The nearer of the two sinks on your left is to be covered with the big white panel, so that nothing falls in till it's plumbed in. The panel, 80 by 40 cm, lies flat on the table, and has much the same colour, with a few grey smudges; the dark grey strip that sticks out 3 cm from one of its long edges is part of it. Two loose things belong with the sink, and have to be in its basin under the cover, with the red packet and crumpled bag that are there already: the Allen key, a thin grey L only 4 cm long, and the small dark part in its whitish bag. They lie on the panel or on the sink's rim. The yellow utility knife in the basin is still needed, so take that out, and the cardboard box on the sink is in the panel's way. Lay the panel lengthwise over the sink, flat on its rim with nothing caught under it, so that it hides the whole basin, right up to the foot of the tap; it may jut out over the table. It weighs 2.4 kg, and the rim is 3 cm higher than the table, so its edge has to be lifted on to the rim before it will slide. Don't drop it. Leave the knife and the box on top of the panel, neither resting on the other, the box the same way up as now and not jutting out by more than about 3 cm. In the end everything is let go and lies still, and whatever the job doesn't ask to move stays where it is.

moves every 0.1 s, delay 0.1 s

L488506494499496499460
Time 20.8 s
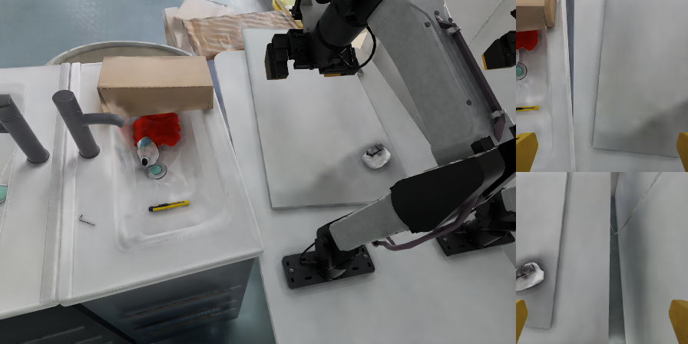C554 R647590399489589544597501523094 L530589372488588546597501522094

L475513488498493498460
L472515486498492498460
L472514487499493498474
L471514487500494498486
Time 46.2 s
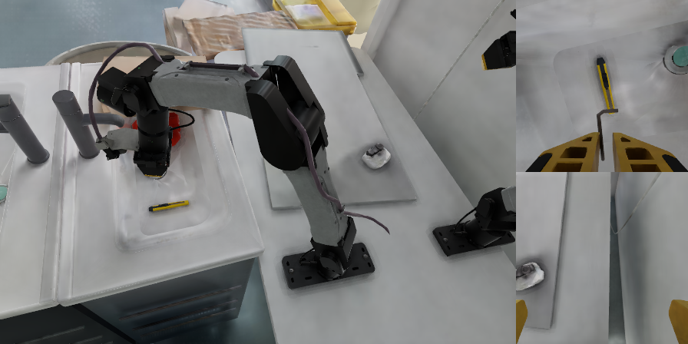C554 R647590399489589544597501523094 L458648352487599495491504599007

L517480525502494508494
L514490520503492509494
L512501518502491509494
L516508519502490508494
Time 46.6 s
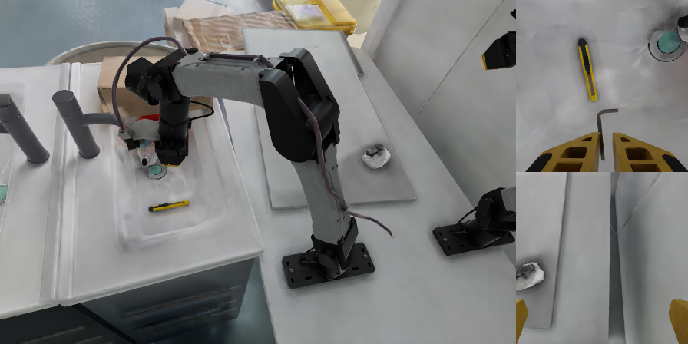C554 R647590399489589544597501523094 L465650360484599494486504599007

L512514516502491508494
L505520509502492508494
L501525502501492506494
L500529500500493505494
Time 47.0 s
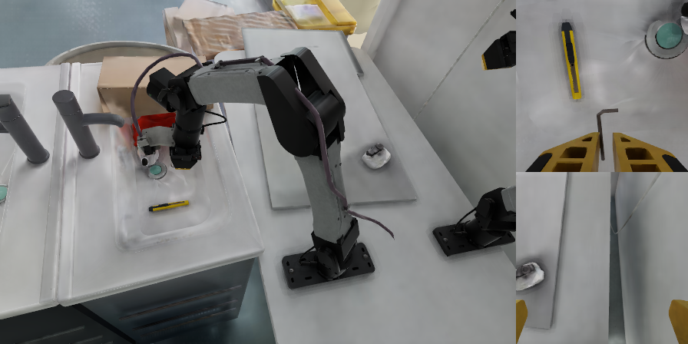C554 R647590399489589544597501523094 L469659364480598494479502598007

L501536501500495503494
L503535501499496502494
L504535501
L502535502
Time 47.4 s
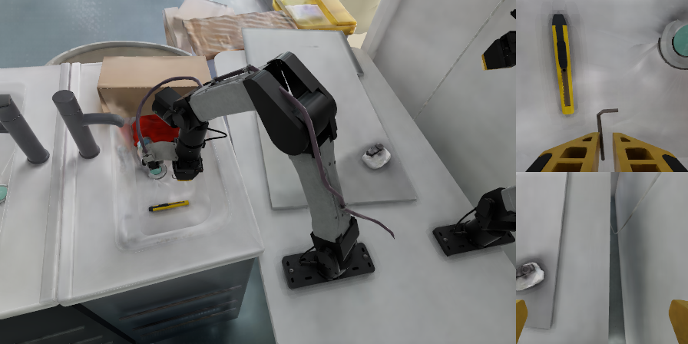C554 R647590399489589544597501523094 L468670364478597493474501597007

L502525502
L503526500
L501526503
L501519503
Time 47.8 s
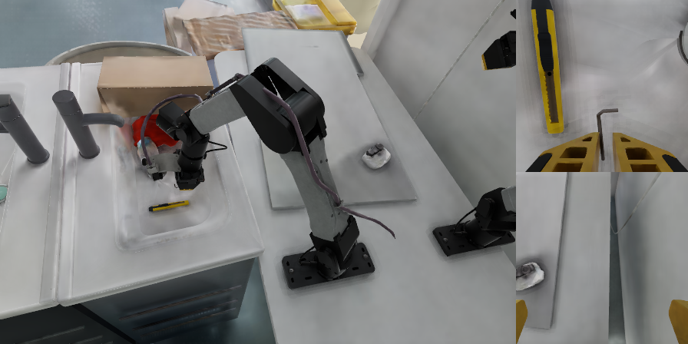C554 R647590399489589544597501523094 L469680364477597493473501596007

L503510501
L500500503500500502534
L498496504500500503534
L499496504500500502521
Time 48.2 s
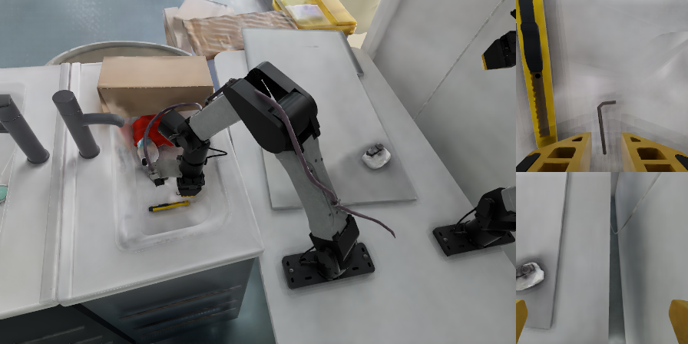C554 R647590399489589544597501523094 L469686363478597492473502596029

L499497504
L499497504
L499496504
L499483504
L499471503
L492460489501500504500
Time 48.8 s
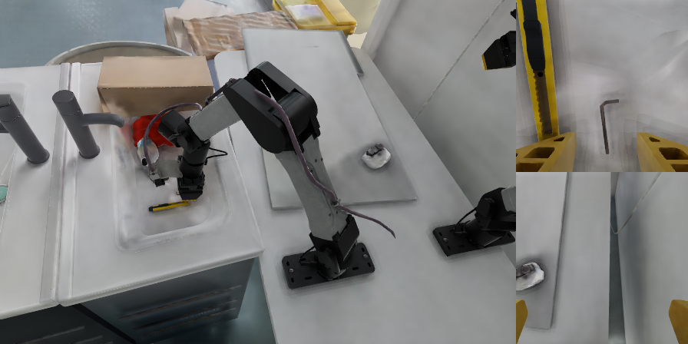C554 R647590399489589544597501523094 L470686363479597491473503596040

L480450479504500507500
L477452478505500508500
L482465480503501506500
L492478489502503503500
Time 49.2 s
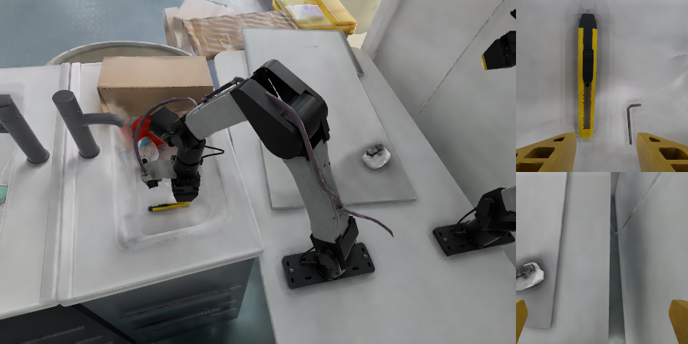C554 R647590399489589544597501523094 L467677356478597491471503596040

L497483493502503502500
L495481494502502503500
L493479494503501504500
L492478495503501504500
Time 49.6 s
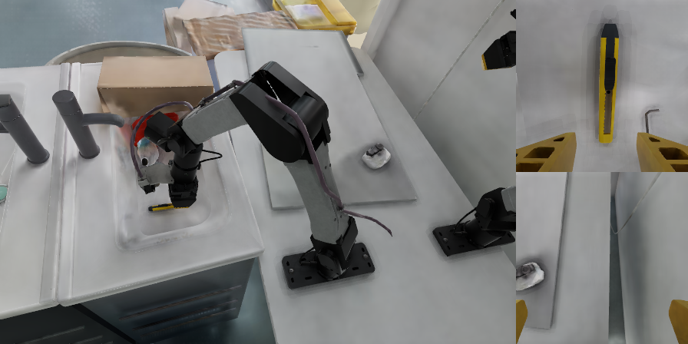C554 R647590399489589544597501523094 L467677352480597489472505596040

L493479496503501504500
L493480499504501504500
L495481501504502504500
L495481502504502504500
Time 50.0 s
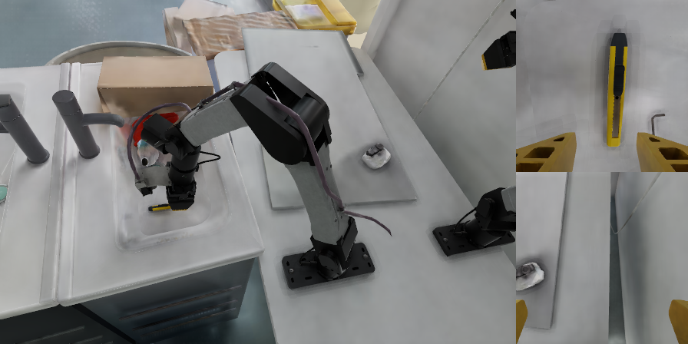C554 R647590399489589544597501523094 L466676350480597489472505596040

L495481503504501504500
L494481504504501504500
L494481504504501504500
L494482504504501504500
L494481504504501504500
L494481504504500504500
L494481504504500504500
L494481504504500505500
L494481504504500505500
L495482504504500504500
L491493504504501504500
L487504503504502504500
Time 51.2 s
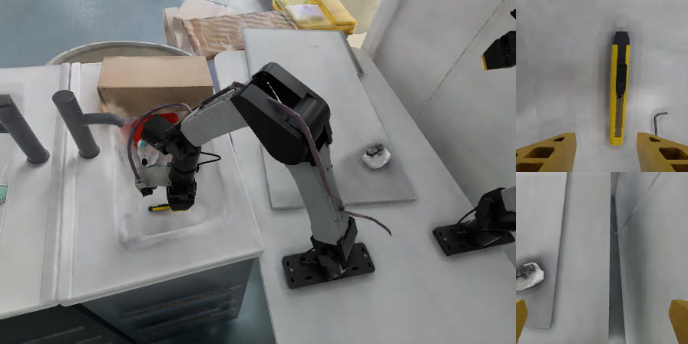C554 R647590399489589544597501523094 L467676350480597489473505596040

L486515502504503504500
L491526499502503501500
L497528498500503498500
L498523499
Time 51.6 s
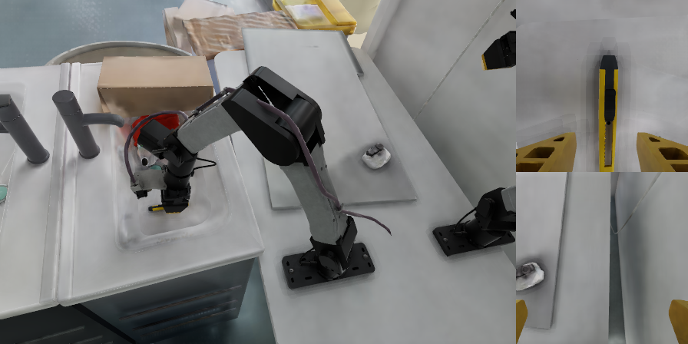C554 R647590399489589544597501523094 L462680350475596492474501597040

L495517500
L493515501503501501500
L495511500
L500510498
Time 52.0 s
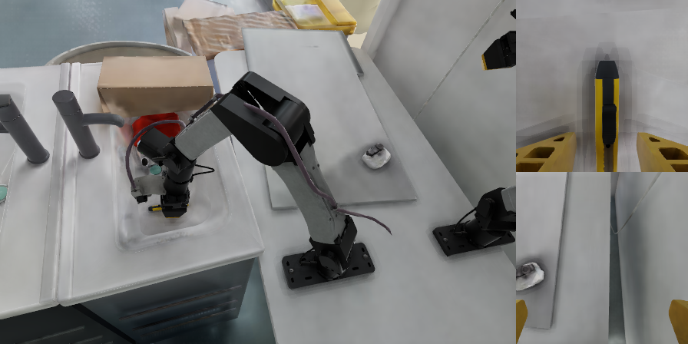C554 R647590399489589544597501523094 L461686350474596492476501597040

L502510497500500498460
L502510497500500498460
L502508498501500498486
L502507498502500498487
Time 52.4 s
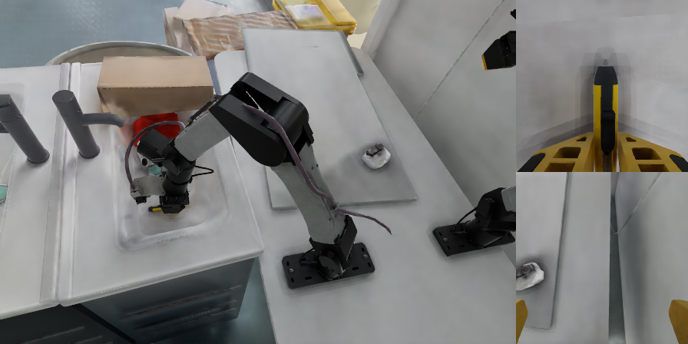C554 R647590399489589544597501523094 L460687350474596492476502597014

L503507499501501498487
L502507499501501498487
L502491499
L502475499
L501454500
L494435503503500502490
L481418510506500508490
L473430514508500512490
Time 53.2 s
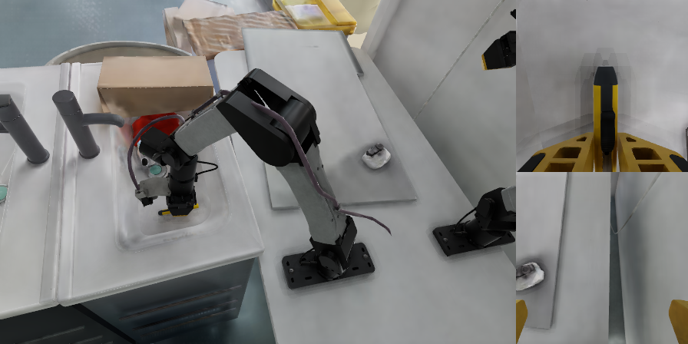C554 R647590399489589544597501523094 L467680346486598486476510597014

L476431513508500511490
L486437508506500507490
L486433508506500507490
L482443510507500509490
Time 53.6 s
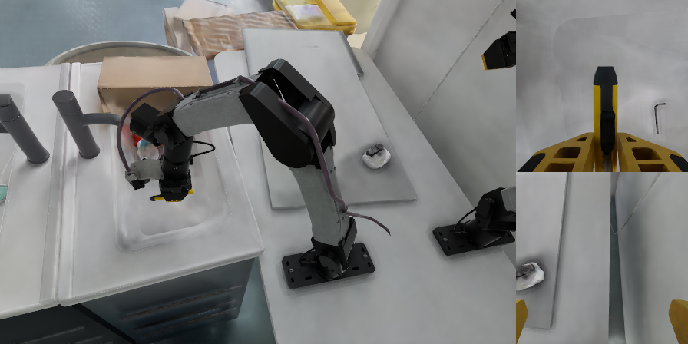C554 R647590399489589544597501523094 L465665347484598487476509597014

L482457510507500510490
L487470507506500508490
L490475505505501506490
L491475505505500506490
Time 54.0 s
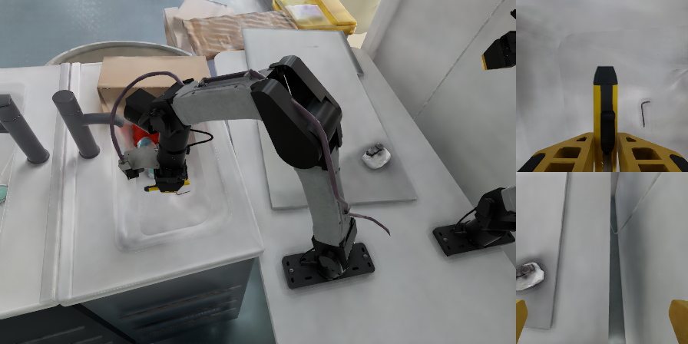C554 R647590399489589544597501523094 L463659348481598489476507597014

L490475505505500506490
L490475506505500506490
L490475506505501507490
L489475506505501507490
L490475506505500506490
L490475506505500506490
L490475506505500507490
L489475506505500507490
L490475506505500506490
L500500500500500500490
L500500500
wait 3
L512489507
L524481514
L537468523
L543454533502500505490
L539453533504498507490
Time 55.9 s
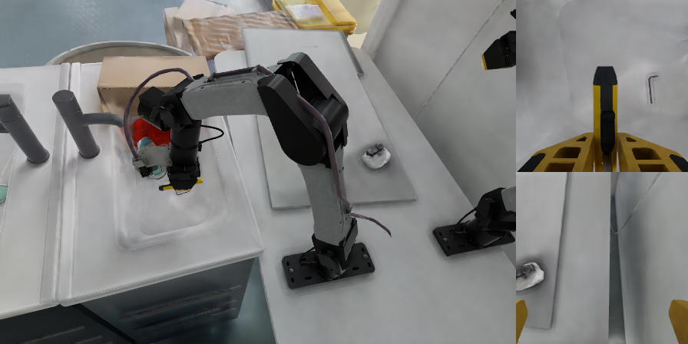C554 R647590399489589544597501523094 L473657352487598486478511597014

L535463529504497508490
L533473523503495506490
L524481515502496505490
L524483516503496505490
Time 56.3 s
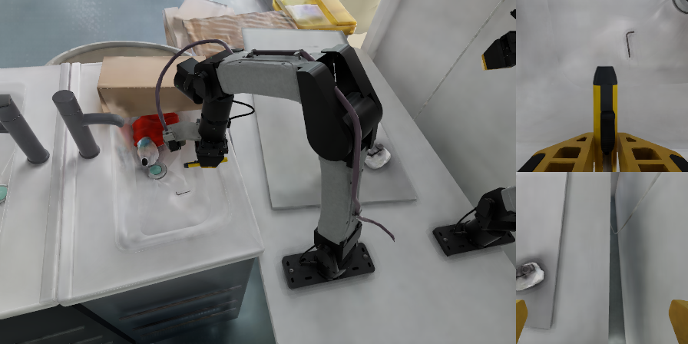C554 R647590399489589544597501523094 L486649361485598487479510597014

L528485518503496505490
L535485522503497505490
L526486518503497505490
L525487516503496505490
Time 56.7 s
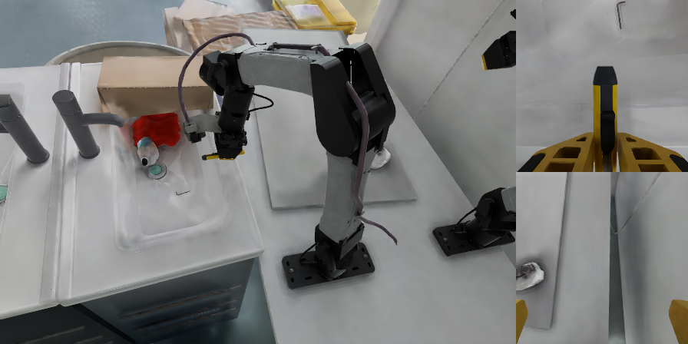C554 R647590399489589544597501523094 L496648367485598487479510597014

L528489517503496505490
L535489521503497504490
L527488517503497504490
L526489517504496504490
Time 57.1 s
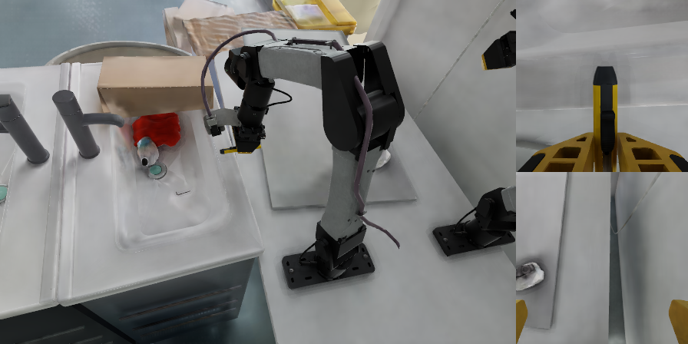C554 R647590399489589544597501523094 L506649373484598486479511597014

L528490519504496504490
L535491523504497504490
L526491519504497504490
L525492520504497503490
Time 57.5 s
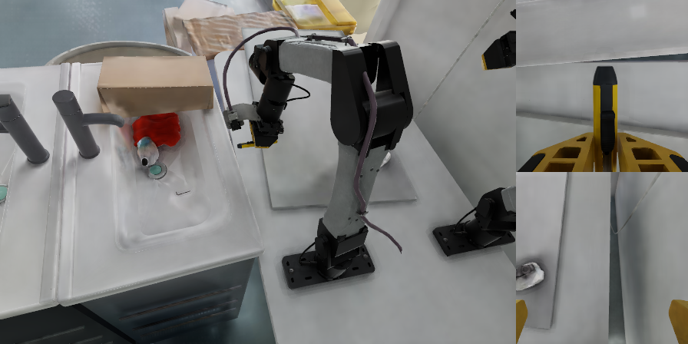C554 R647590399489589544597501523094 L517649378483598486479510597014

L527493522503496503490
L534494528503497503490
L525494525504497503490
L524496525505497502490
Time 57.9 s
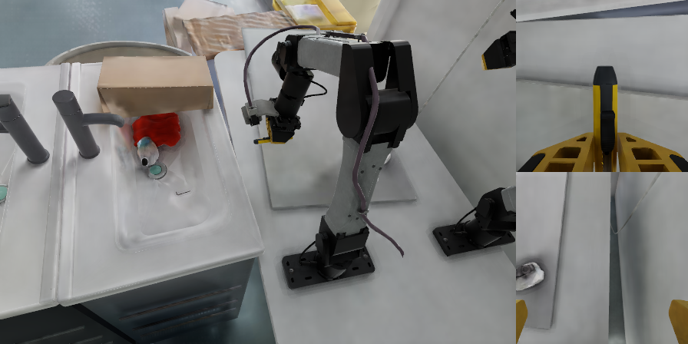C554 R647590399489589544597501523094 L527649383483597485479511597014

L527497526505497502490
L534499529504497502490
L530509525504497501490
L522519521504497501490
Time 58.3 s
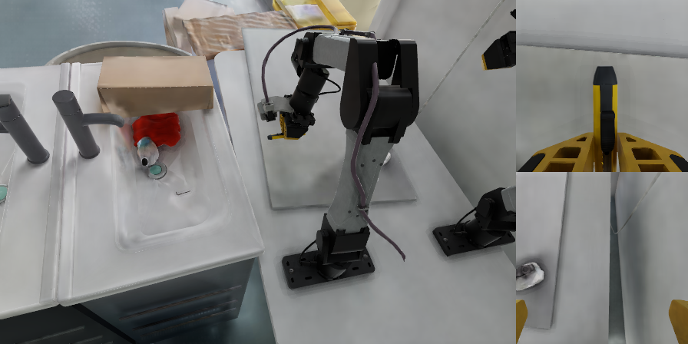C554 R647590399489589544597501523094 L536651389481597485479510597014

L512525515504497500490
L508528508503497500490
L506519501
L506509499
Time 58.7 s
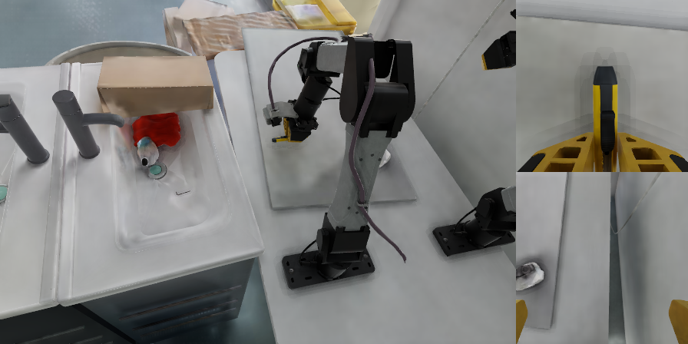C554 R647590399489589544597501523094 L539658393480597488477507597014

L506502502501500499527
L506500503501500499527
L506500503501500499520
L506500503
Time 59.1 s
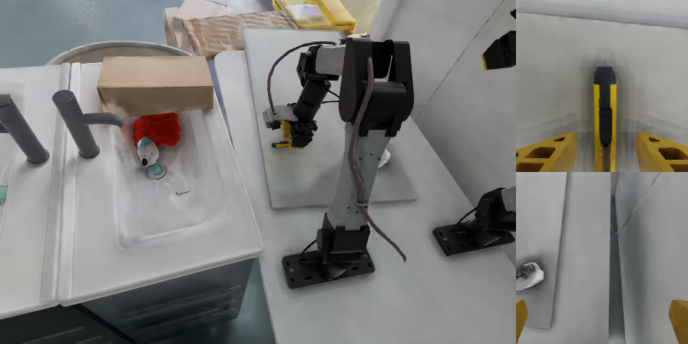C554 R647590399489589544597501523094 L539661392481597487475508597039

L505500504
L505500504
L505484504
L506468504
L511458507503507499540
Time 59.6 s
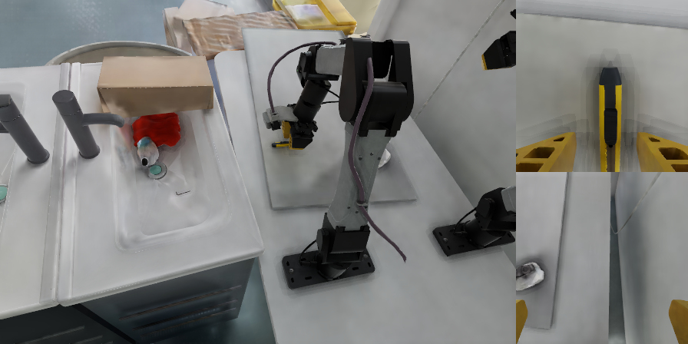C554 R647590399489589544597501523094 L539660390481597484475512596040

L516453515507515498540
L521458513507522497532
L523464513508526497515
L524472511506528496507
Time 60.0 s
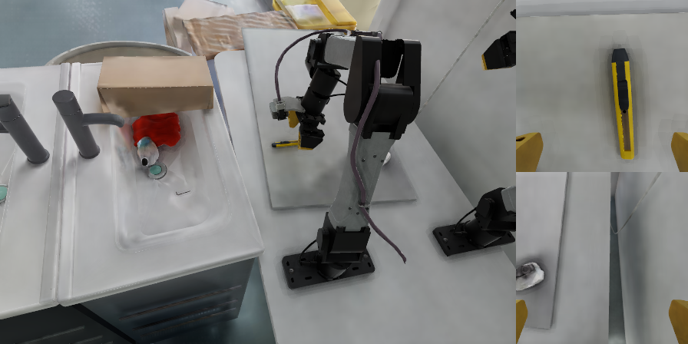C554 R647590399489589544597501523094 L543652390480597483488514598090

L524477508505529496500
L524480505504529496500
L525482503503529495500
L525485501502529495500
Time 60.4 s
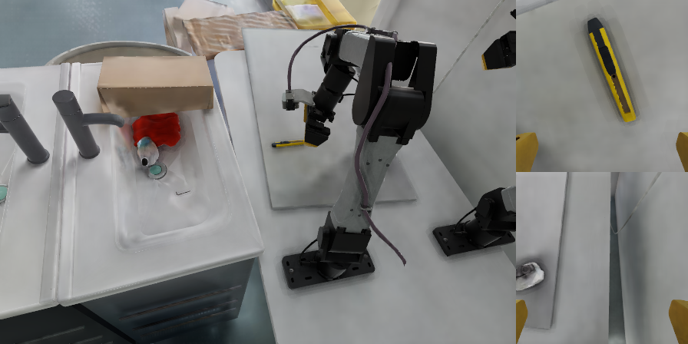C554 R647590399489589544597501523094 L549648391479597489515514598094

L525487500502530495500
L525487500502530495500
L526486500502530495500
L526486500502530495500
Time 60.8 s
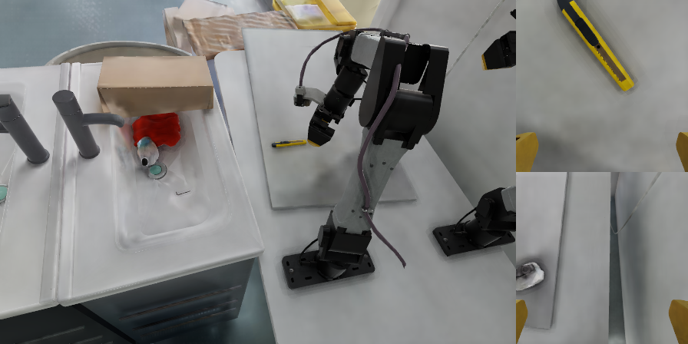C554 R647590399489589544597501523094 L556648390480598491542517589094

L526487500503530495500
L526487501503530495500
L526487500502529495500
L526487500502529494500
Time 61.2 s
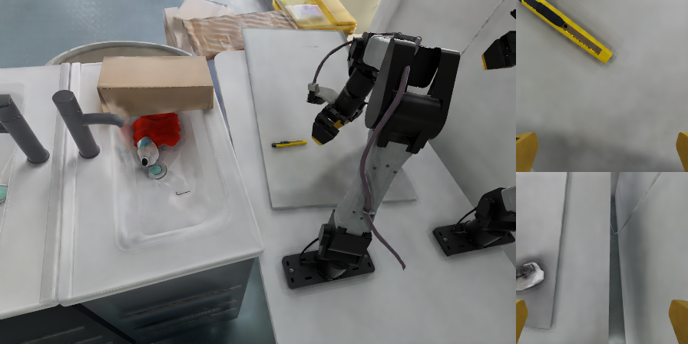C554 R647590399489589544597501523094 L563647390481598494566517573094

L526487500502530494500
L526486500502530494500
L527486500503530494500
L527486500503530494500
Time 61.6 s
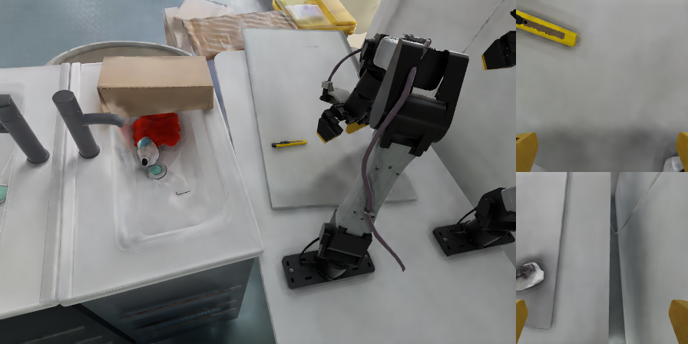C554 R647590399489589544597501523094 L569647389483599496584516552094

L527486499502530494500
L527487499502530494500
L527487499502530493500
L527486500502530493500
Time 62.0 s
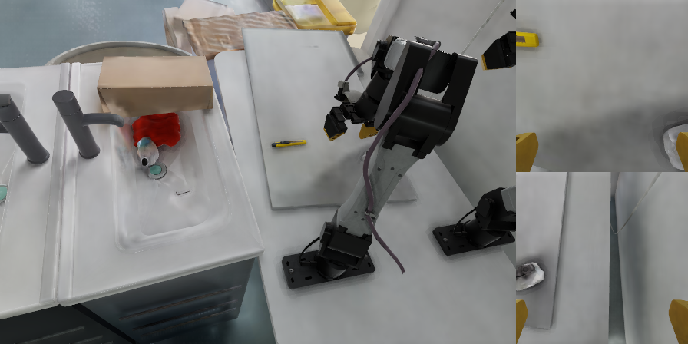C554 R647590399489589544597501523094 L576647388485599497595515526094

L528486500502530493500
L529485501503530493500
L529484502503530493500
L529484503503530493500
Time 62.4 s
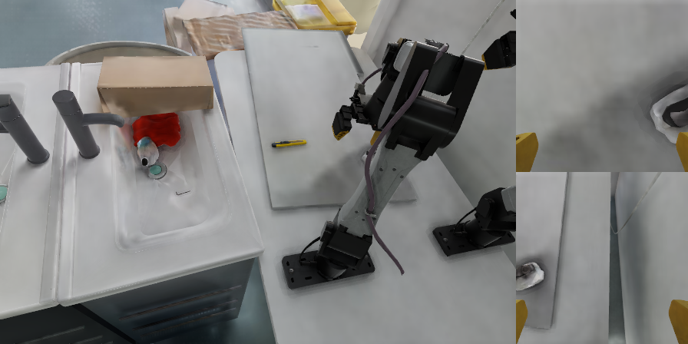C554 R647590399489589544597501523094 L582647386488599497599512498094

L530483504503530492500
L530483505503528492500
L528484505503525492500
L525486505503522493500
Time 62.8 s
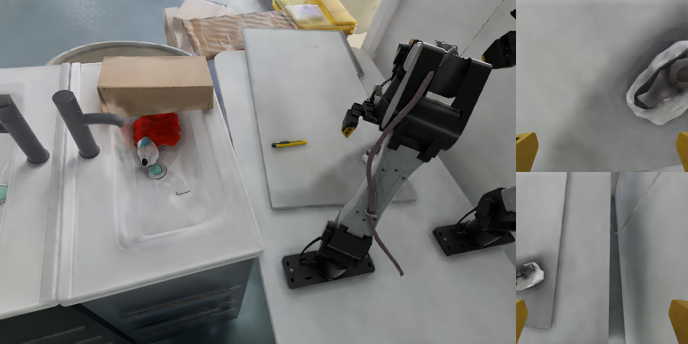C554 R647590399489589544597501523094 L588646385491600498595508471094

L519487505503516494500
L518488505502514495500
L519489505502513495500
L521489505502514495500
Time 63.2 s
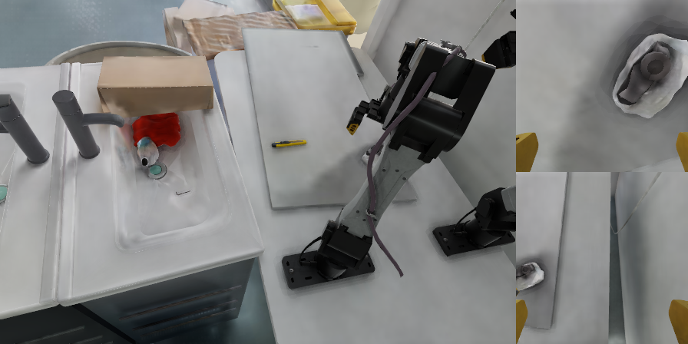C554 R647590399489589544597501523094 L591645385493600499590506457094

L521491504501514495500
L519491503501513495500
L516491504502509495500
L513491504502506495500
